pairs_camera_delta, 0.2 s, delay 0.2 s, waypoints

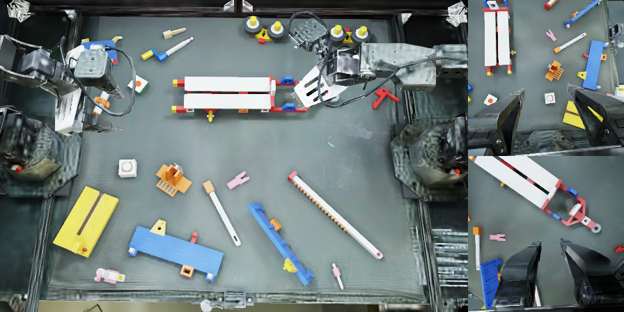R 148 -130 905, -30 8 95, 80 -52 30, 24. L -217 -82 808, 59 30 75, -1 93 -36, 60. Camera 993, 0 -35 -93

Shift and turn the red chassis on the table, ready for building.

R: position x=-30 y=-30 z=+33 rotation rx=-3.4 ry=+9.9 rz=+16.3 grip=-1 | L: position x=+0 y=-1 z=+0
